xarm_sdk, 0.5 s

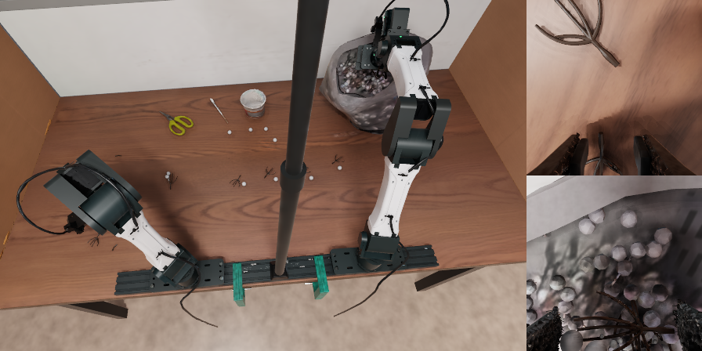R 562 -349 239, 70 -10 -71, -15 -99 -1, 65. L 180 489 22, -6 14 -99, 90 43 1, 27. Camera -199 43 879, 51 -3 -86, -8 -100 -2
right.set_servo_cartesian([562.1, -349.2, 239.5, -179.4, -44.7, -9.0])
right.set_gripper_position(615)
left.set_servo_cartesian([179.8, 489.1, 22.2, 179.5, -8.8, 115.4])
left.set_gripper_position(258)

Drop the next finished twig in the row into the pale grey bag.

right.set_servo_cartesian([572.3, -365.9, 229.8, -179.8, -44.5, -11.5])
right.set_gripper_position(559)
left.set_servo_cartesian([174.5, 484.5, 12.5, 180.7, -8.4, 114.5])
